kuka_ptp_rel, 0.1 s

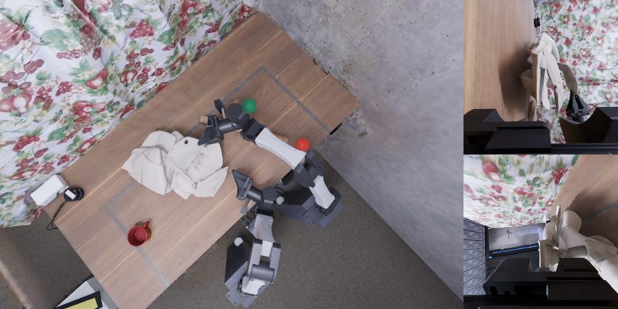R joints 7 132 113 1 -51 79, 558 -18 230, 49 85 -19, -14 -14 -98, 10. L joints -55 119 55 47 -74 -106, 389 -48 105, 94 33 -8, 8 2 100, 68. Camera 312 47 1230, 13 -12 -98, -69 -73 0

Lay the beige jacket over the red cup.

R: GRIP(0.0)
L: PTP_REL {A1 0.00, A2 0.09, A3 0.02, A4 0.03, A5 0.03, A6 0.02}
L: GRIP(69.6)
